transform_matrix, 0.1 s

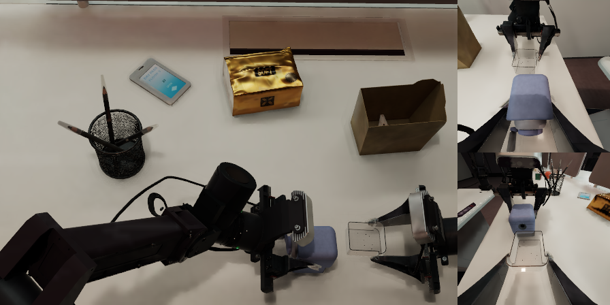R 349 -248 53, 0 93 -36, 100 0 -2, 55. L 331 -130 52, 2 -88 -48, -100 -3 2, 57. Camera 27 4 866, 50 0 -87, 5 -100 3
right matrix: 0.017 1.000 -0.004 0.349 0.363 -0.003 0.932 -0.248 0.932 -0.018 -0.363 0.053; gripper: 0.055
left matrix: 0.036 -0.999 0.020 0.331 -0.481 -0.035 -0.876 -0.130 0.876 0.022 -0.482 0.052; gripper: 0.057

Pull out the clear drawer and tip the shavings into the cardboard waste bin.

right matrix: 0.009 0.997 -0.082 0.339 0.322 0.074 0.944 -0.238 0.947 -0.035 -0.320 0.026; gripper: 0.045
left matrix: 0.037 -0.999 0.020 0.331 -0.481 -0.035 -0.876 -0.130 0.876 0.023 -0.482 0.052; gripper: 0.045
